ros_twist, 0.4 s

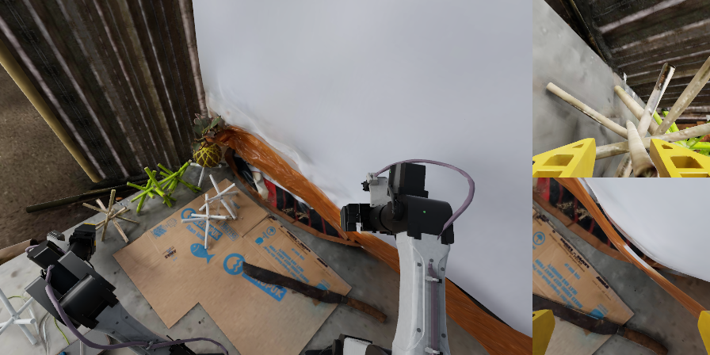R 278 -260 318, 49 -3 -87, -2 -100 2, 94. L 391 589 70, 93 11 -34, 36 -28 89, 34. Camera -57 23 887, 64 -4 -77, -3 -100 3

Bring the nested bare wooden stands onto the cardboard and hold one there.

right_twist: {linear: {x: 0.000, y: 0.000, z: 0.000}, angular: {x: 0.00, y: 0.00, z: 0.00}}
right_gripper: {position: 0.094}
left_twist: {linear: {x: 0.002, y: 0.001, z: 0.001}, angular: {x: -0.01, y: 0.00, z: 0.00}}
left_gripper: {position: 0.029}
